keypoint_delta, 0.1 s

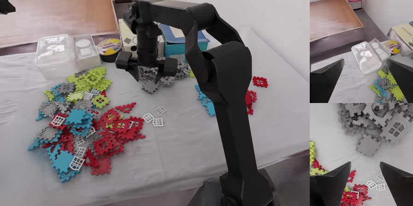R -25 434 457, -4 100 3, 99 4 -17, 57. L -431 223 518, 9 65 75, 99 1 -13, 86. Camera 501, 1 77 63, 100 -1 0

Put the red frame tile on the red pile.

R483498471500502463507499523 L500500500
